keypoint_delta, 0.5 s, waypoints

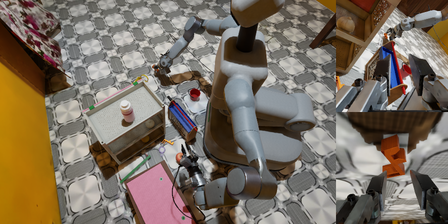R -115 1321 1247, -36 76 53, -83 0 -56, 32. L 89 1005 371, -27 16 95, 71 -63 31, 23. Camera 1366, 0 87 50, 100 0 0

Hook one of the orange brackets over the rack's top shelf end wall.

R490523516497499497504499502 L500500500503497502497503499
